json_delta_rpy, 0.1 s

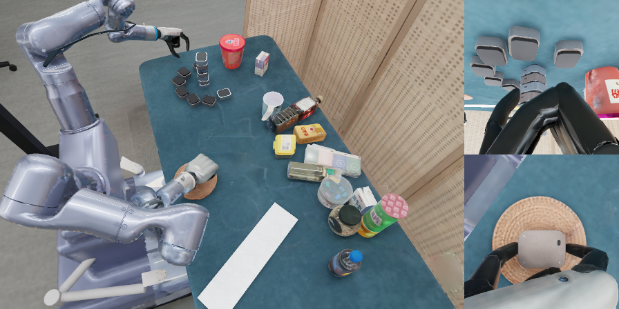R 277 -27 53, -23 31 -92, 81 59 0, 57, tips 8 89 126, -2 136 145, -13 80 91, -31 83 85, -46 81 73. L 375 558 101, 40 -55 -73, 81 59 1, 54, tips 14 90 123, 31 136 139, 33 73 86, 42 80 64, 57 79 56. Camera 252 -503 907, 17 50 -85, 95 -32 0

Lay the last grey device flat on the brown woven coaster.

{"right": {"position": {"x": -1.6, "y": 0.6, "z": -1.1}, "grip": 0.25}, "left": {"grip": 0.60}}
